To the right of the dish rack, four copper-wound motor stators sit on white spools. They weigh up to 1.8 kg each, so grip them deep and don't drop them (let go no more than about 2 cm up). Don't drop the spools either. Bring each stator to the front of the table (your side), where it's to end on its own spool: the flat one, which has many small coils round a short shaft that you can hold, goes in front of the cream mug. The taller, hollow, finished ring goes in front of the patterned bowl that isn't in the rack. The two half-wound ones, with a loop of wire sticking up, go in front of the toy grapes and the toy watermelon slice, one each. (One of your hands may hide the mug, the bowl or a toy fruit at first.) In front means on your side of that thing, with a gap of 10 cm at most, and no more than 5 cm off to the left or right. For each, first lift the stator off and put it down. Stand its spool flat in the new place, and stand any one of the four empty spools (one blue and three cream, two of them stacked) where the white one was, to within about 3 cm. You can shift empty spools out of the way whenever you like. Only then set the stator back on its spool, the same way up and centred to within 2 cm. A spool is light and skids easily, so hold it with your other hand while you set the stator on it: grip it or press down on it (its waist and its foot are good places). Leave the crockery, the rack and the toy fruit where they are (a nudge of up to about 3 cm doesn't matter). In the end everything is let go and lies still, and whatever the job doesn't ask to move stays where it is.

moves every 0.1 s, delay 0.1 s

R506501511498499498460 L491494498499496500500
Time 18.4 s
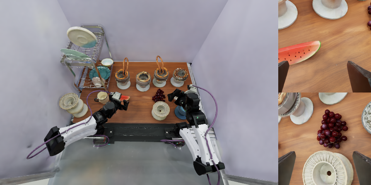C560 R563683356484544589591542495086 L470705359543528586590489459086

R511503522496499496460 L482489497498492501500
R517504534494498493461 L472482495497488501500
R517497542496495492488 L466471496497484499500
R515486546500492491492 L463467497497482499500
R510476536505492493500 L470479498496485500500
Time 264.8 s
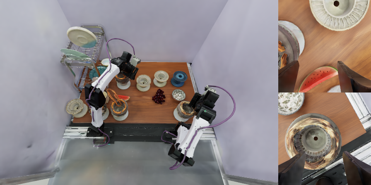C560 R598680337535571561587500450057 L485689404538584539575497434056

L474520512492507507500
L477520510492505506500
L482521507492504505500
L486521505493504504500
L488521505493503504500
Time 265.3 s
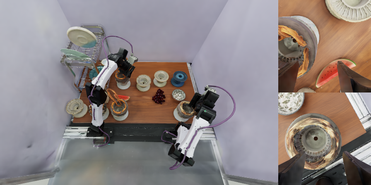C560 R598680337535571561587500450057 L477689409534587536570501429056

L489521506493503503500
L489520507493502503500
L489521507493502502500
L488521506493501502500
L491521504493501502500
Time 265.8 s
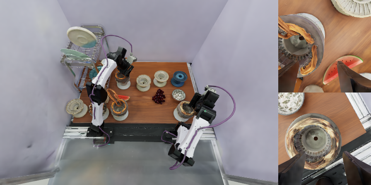C560 R598680337535571561587500450057 L473689411533588534568503427056

L494521503493500501500
L497521502494500501500
L498521502494500500500
L498521502494500500500
L498521502494499500500
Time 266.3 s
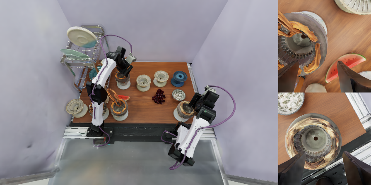C560 R598680337535571561587500450057 L472689411532589533567503426056

L498520502494499500500
L498515501495499500500
L499508499
L500501498
L501497498
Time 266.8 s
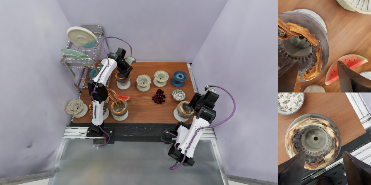C560 R598680337535571561587500450057 L471695412532591528568500426056

L500497498
L500497498
L500497499
L500497499
L500497500
L500497500
L500497500
L500497500
L500497500
L498505498500500501500
L495513496
L495526496498500504500
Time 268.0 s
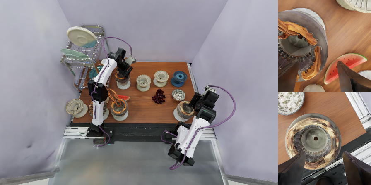C560 R598680337535571561587500450057 L471696411531591527568498426056

L497530500499500504500
L499522507502500503500
L500522510502500504500
L499521509502500504500
L500523509501500504500
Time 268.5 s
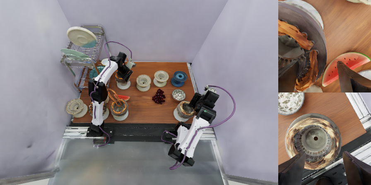C560 R598680337535571561587500450057 L470704409529593522568497427056

L500527506499500505500
L500527505498500505500
L501527505498500505500
L502527504498501504500
L503526504498501504500
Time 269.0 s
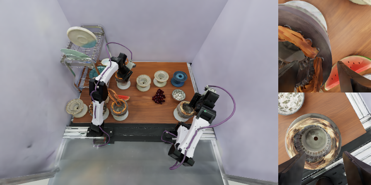C560 R598680337535571561587500450057 L470707410527593523568498427056

L504526503498501504500
L504525503498501504500
L504522502498501504500
L503519502499501503500
L502516502499500503500
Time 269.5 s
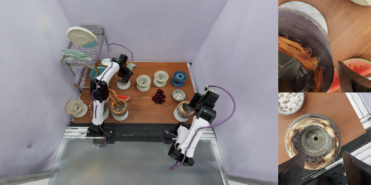C560 R598680337535571561587500450057 L470711411526594522568498427056

L502515502499500503500
L502515501499500503500
L502514501499500503500
L501511500
L500505500
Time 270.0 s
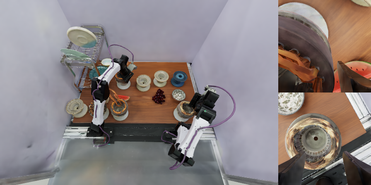C560 R598680337535571561587500450057 L471714411524595521568499427056

hold
hold
hold
hold
hold
L500499500500500499460
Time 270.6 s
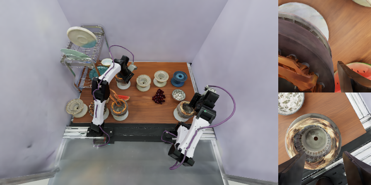C560 R598680337535571561587500450057 L471715411523595521568500427056

L500499500500500499460
L500499500500500500460
L499499500500501500460
L499499500500501500460
L499499500500501500460
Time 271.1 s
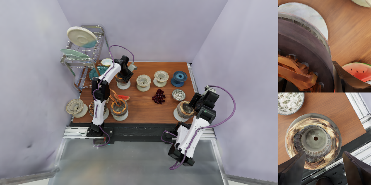C560 R598680337535571561587500450057 L471715411523595521568500427040

L499491505504501500490
L500483510507501499490
L500483510507501499490
L500484509507501499490
L500484509507501499490
L500484509507501499490
L500484510507501499490
L500484509507501499490
L500484509507501499490
L500484509507501499490
L501484509506501499490
L501485508506501499490
L501482510507500499490
L502478512509500498490
L501479512509500498490
L502479512509500499490
L502479512509500499490
L502479511508499499490
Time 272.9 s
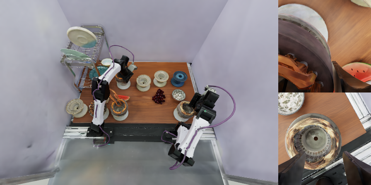C560 R598680337535571561587500450057 L471715411524595521567500426039

L501472510508499498490
L501464507507500498490
L504461498507501497490
L508458488507503496490
L515458478508504495490
L522457467508505495490
L523457469508504495490
L530459470508504495490
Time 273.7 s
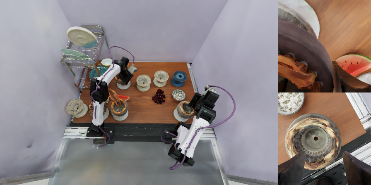C560 R598680337535571561587500450057 L471714405523596518566498425039

L532462473508503495490
L530466472508502496490
L530469469507501496490
L530471469507501497490
L530473469507501497490
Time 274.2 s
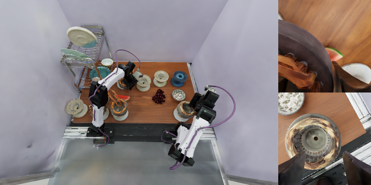C560 R598680337535571561587500450057 L482711388525596512558495419039

L522473483508499497490
L522476484508499497490
L523479483509499497490
L525482478509499498490
L528486472508501498490
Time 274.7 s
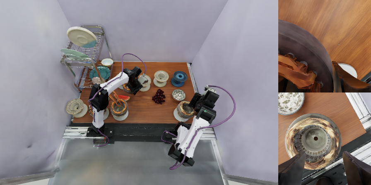C560 R598680337535571561587500450057 L491712377525596510554495416039

L533487470507502497490
L534488473507502495490
L532493477508501495490
L530497480508501495490
L528499482508500496490
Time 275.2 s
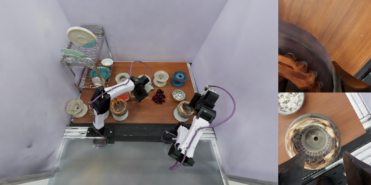C560 R598680337535571561587500450057 L502717362525597507546494411039

L528503485508501496490
L529509489508501496490
L527513493508501496490
L523522497508500497490
L520532501507500498490
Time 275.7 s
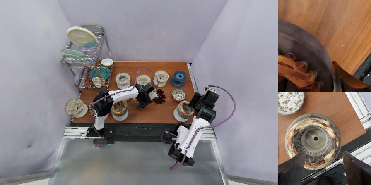C560 R598680337535571561587500450057 L510723353528596506539495408039

L516530505506499499490
L512533508505499500490
L511533509505499500490
L510527510506499499490
L510522510506498499490
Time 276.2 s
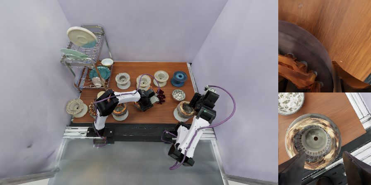C560 R598680337535571561587500450057 L512734350528596506537495407039

L510513509506498499490
L509507509505498499462
L506506507504498500462
L504506506504498501462
L504506505504499501519
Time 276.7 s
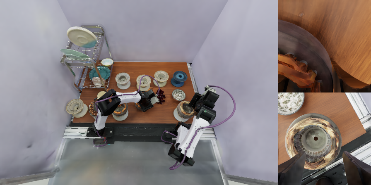C560 R598680337535571561587500450057 L514738351530595508537496407038

L504506505504498501519
L503505505503499501519
L497509495497499503500
L492513489494500504500
L492513489494500504500
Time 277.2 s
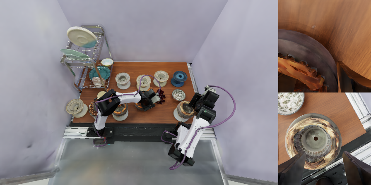C560 R598680337535571561587500450057 L516736356532593517538503408056

L492512490494500504500
L492509490494500504500
L492506491495500504500
L492506491495500504500
L493506491495500504500
L492496491495500502500
L491486490496500500500
L490469490498500497500
L490452490499500494500
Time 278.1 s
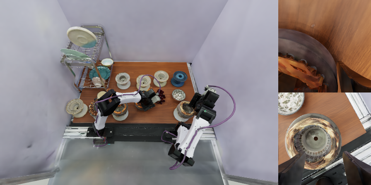C560 R598680337535571561587500450057 L516735355532593516538503408056

L490447491500500493500
L489453490499500494500
L488475491497500498500
L488492491495500502500
L489500492495500503500
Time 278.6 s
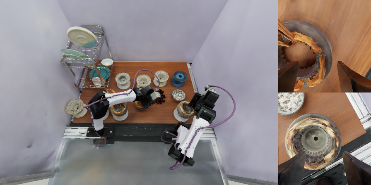C560 R598680337535571561587500450057 L516719355541589520538503408056

L490501493495500503500
L492500495496500502500
L492500495496500502500
L494500495497500501500
L496499496
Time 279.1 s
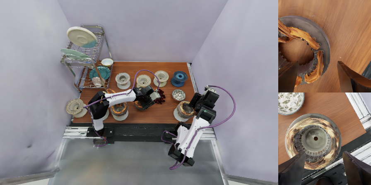C560 R598680337535571561587500450057 L515719353540590517538501407056

L497498499
L498498500
L499498501
L499498501
hold
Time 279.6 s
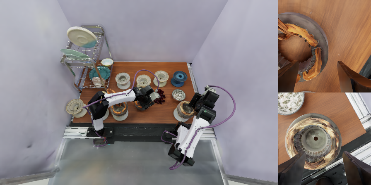C560 R598680337535571561587500450057 L514719352539591516537500407056

hold
L499502500
L499502500
L499502500
L499502500
L499502500
L494500508500497500500
L488497517500495500500
L480493528500492500500
L476490534500491500500
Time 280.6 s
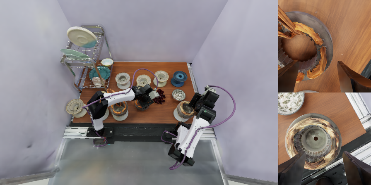C560 R598680337535571561587500450057 L512718356539590518541500409056

L478488531500492500500
L479485532501493500500
L482482533501494499500
L481481535502494499500
L479483537501493499500
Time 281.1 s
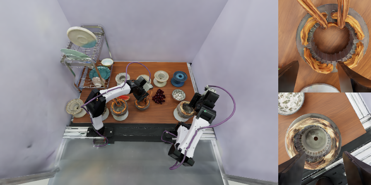C560 R598680337535571561587500450057 L502715369536590523554500416056

L477486536501493500500
L478488535500493500500
L478492536500493501500
L478495536499493501500
L478500536498493502500
